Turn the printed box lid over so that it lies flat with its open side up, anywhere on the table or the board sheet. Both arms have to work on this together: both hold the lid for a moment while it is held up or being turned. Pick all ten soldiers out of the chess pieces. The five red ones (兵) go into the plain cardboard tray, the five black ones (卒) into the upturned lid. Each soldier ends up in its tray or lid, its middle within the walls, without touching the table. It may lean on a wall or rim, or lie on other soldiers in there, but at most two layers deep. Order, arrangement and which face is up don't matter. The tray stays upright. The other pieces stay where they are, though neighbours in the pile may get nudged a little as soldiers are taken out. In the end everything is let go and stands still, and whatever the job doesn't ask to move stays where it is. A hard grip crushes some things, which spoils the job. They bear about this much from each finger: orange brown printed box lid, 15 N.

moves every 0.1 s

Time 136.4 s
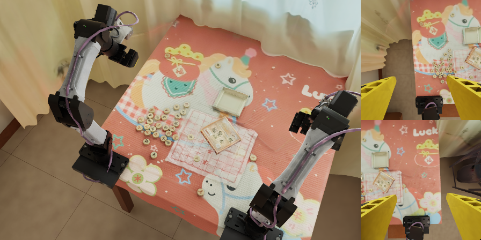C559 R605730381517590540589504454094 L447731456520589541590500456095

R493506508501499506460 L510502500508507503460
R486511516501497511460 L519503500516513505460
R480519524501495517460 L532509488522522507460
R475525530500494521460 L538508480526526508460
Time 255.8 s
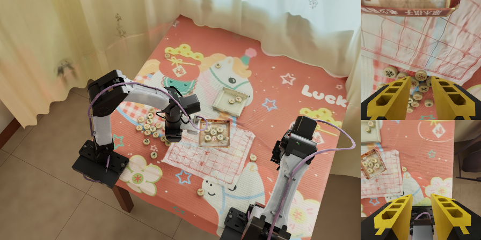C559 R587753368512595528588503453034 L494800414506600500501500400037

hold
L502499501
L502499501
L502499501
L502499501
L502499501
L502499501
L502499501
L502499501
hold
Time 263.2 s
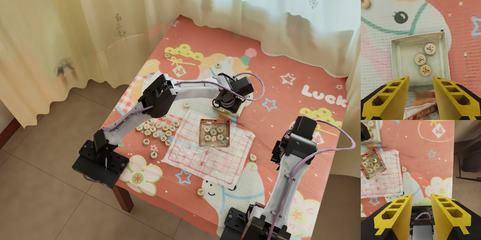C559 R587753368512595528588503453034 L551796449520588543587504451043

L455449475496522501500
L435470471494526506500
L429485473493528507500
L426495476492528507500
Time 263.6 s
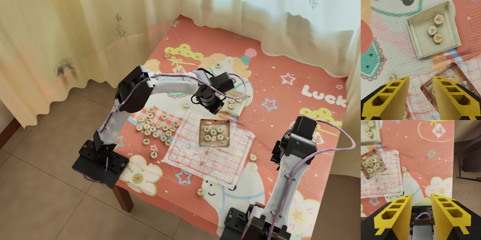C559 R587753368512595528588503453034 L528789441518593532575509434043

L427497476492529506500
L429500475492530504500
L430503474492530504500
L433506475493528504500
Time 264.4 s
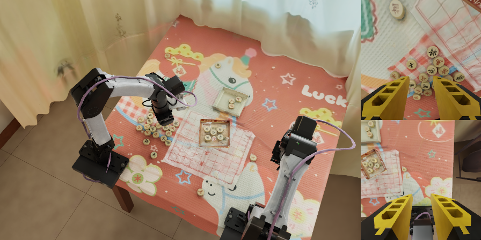C559 R587753368512595528588503453034 L482795431509599513542508410043

L490499490497508497500
L499497492497506496500
L500497492497504497500
L500497493498504497500
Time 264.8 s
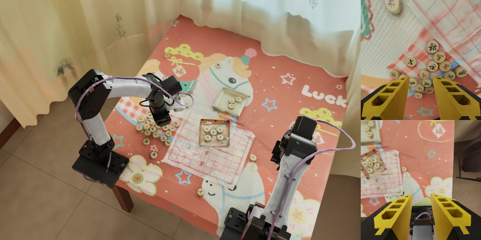C559 R587753368512595528588503453034 L480795431509599512539508408043

L500497493498503497500
L500498494498502497500
L500498496
hold
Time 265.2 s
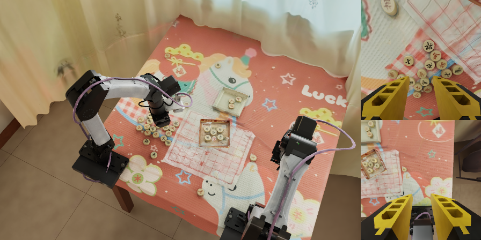C559 R587753368512595528588503453034 L480794429512599510537505407043

hold
hold
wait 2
L496508502501501504500
L493517504500503508500
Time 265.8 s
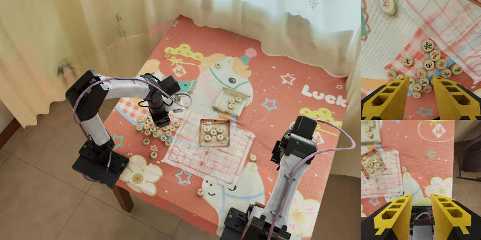C559 R587753368512595528588503453034 L480795429512599509536504407043

L491524501498502511500
L489529499496502512500
L491525498496501511500
L493519498497501508500
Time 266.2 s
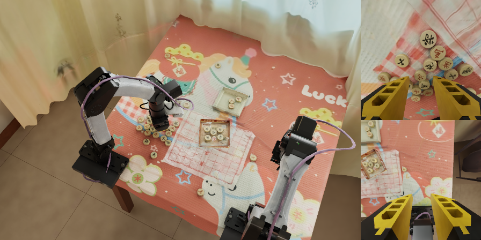C559 R587753368512595528588503453034 L478801428503600504534503406043

L495513500498500506500
L497508501500500504500
L497506501500500503500
L498505502
L498506502500500503500
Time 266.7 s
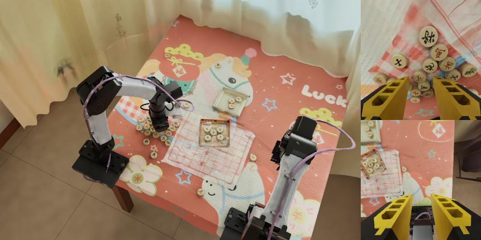C559 R587753368512595528588503453034 L478803427501600503534502406043

L498506501500500503500
L498504502
L499502502
L500500502
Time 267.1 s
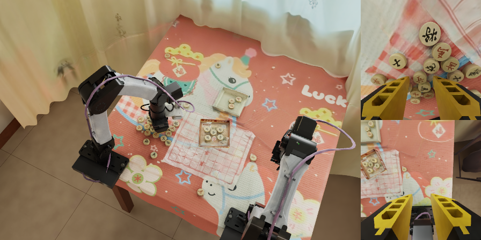C559 R587753368512595528588503453034 L477804427499600502534503406043

hold
hold
hold
hold
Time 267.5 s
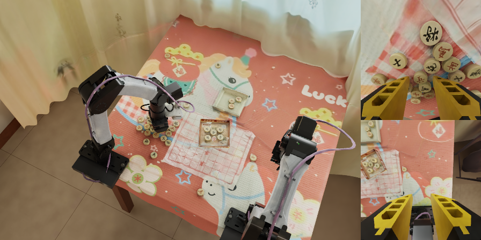C559 R587753368512595528588503453034 L477804427499600503534503406043

L501499501500500500474
L502499501500500500474
L501499501500500500486
L501499500500500500493
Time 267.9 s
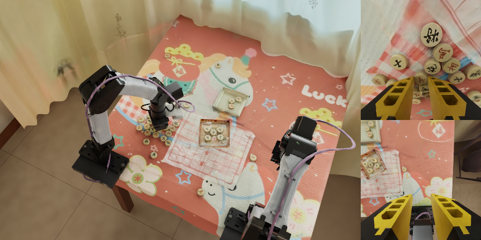C559 R587753368512595528588503453034 L477804428499600503534503406025

L500499500500500500493
L500499500500500500493
L495488496499500502490
L490478492497499504490
L502465501500495501490
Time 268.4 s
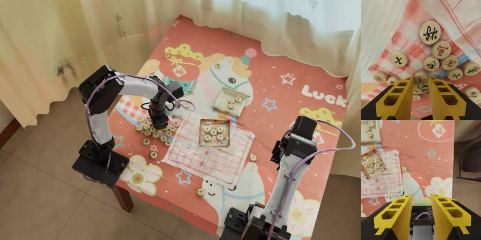C559 R587753368512595528588503453034 L476801427497600502534503406025

L516455510505491496490
L535458520510484490490
L545467523512479488504
L554476525513475487490
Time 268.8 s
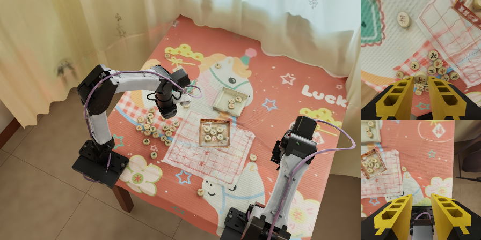C559 R587753368512595528588503453034 L488789435506599512547508412025

L563484529514473486493
L570489533515471485493
L574488537516469483493
L575489538517469482490
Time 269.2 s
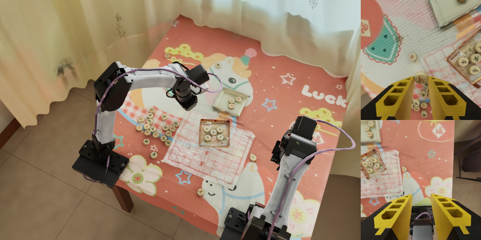C559 R587753368512595528588503453034 L506786442512596525565511425025

L574491539517468481490
L572495538517468482490
L571498538518469482490
L574499536517472481504
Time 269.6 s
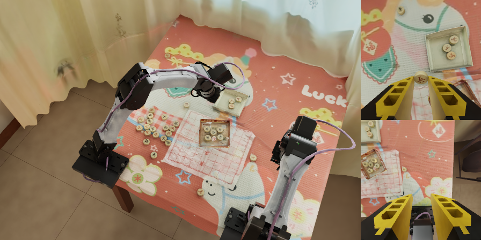C559 R587753368512595528588503453034 L534786455518587546587509451025

L575500533516475480500
L562512530513481483490
L547524526510487487490
L522535519506491494490
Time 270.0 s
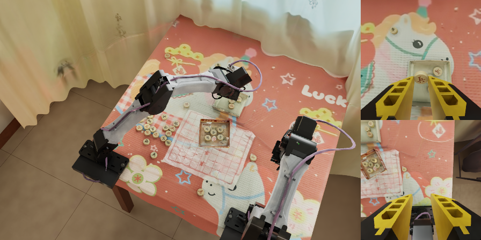C559 R587753368512595528588503453034 L553792463521579558594501465025

L510539514503494498490
L504526511503496498504
L505513512503496497500
L505503511503497496490
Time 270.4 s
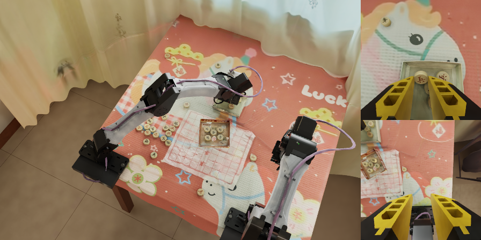C559 R587753368512595528588503453034 L554801465519579559594502467025

L504501509503497497490
L503501506503497497490
L503501505503497497490
L503501505503498498490
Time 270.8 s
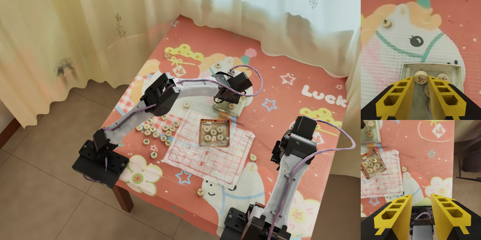C559 R587753368512595528588503453034 L554801465519578559595501468025

L503502504503498498504
L502503503502498499500
L501503502501498499490
L500502501
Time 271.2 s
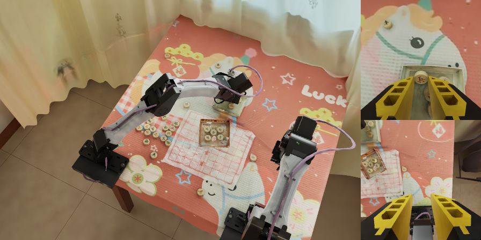C559 R587753368512595528588503453034 L555802466519577561595501469025

hold
L501497500500500499504
L501498500
L501498500500501500490
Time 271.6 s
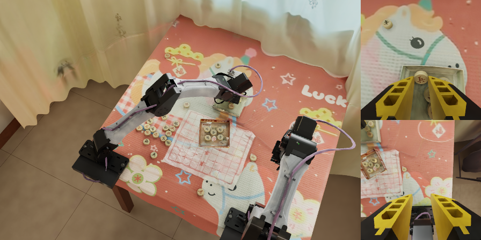C559 R587753368512595528588503453034 L555802467519577561595500470025

hold
hold
L500498499500501500504
L501498499
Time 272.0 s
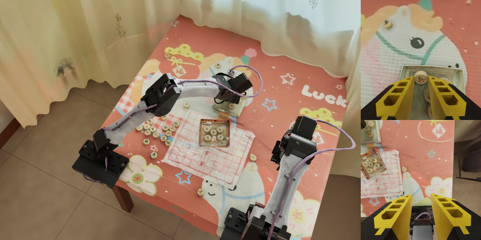C559 R587753368512595528588503453034 L555802467519577561595500470025

L500498499500500500490
L500498499500500500514
L500499500500500500510
L500499500500500500505
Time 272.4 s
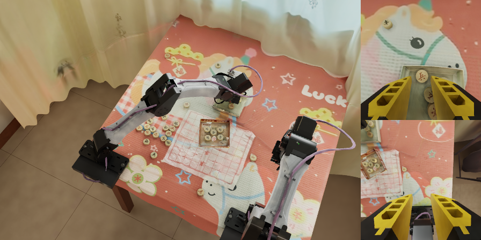C559 R587753368512595528588503453034 L555802467519577561595500470035

hold
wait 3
L497488495500500501500
L494477491499500502500
L493460486499502500511
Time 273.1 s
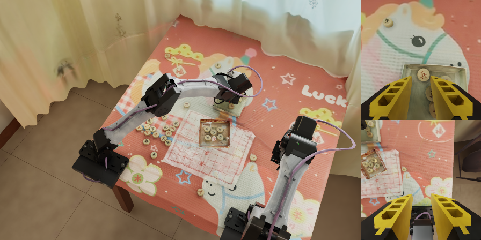C559 R587753368512595528588503453034 L554802466518577561595502470034

L494442482500505497511
L479442479497509498506
L462453474494513501500
L442478472490515506500
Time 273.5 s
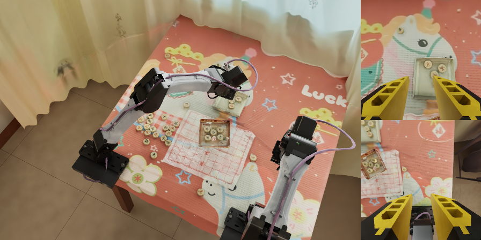C559 R587753368512595528588503453034 L545787460521579557593502464044

L432496473489517508500
L426504477488517509500
L425503478488517508500
L430500477488518506500
